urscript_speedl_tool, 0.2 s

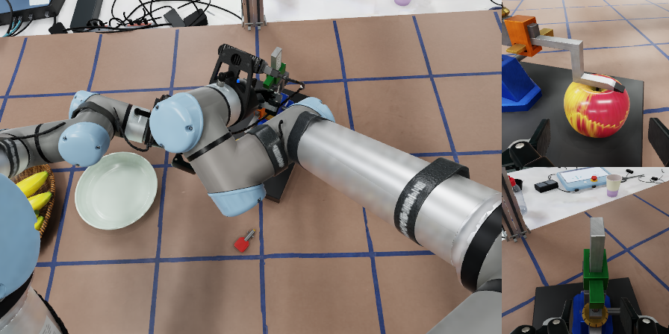R -6 604 456, 38 64 67, 87 0 -50, 47. L -103 720 375, 91 40 -12, -13 0 -99, 89. Camera 808, -5 91 41, 100 5 0

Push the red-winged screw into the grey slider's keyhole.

speedl(in_tool([0.000, 0.000, 0.000, 0.00, 0.00, 0.00]), a=5) # right
rq_move(120) # right
speedl(in_tool([-0.003, -0.042, -0.009, -0.04, 0.00, 0.02]), a=5) # left
rq_move(0) # left
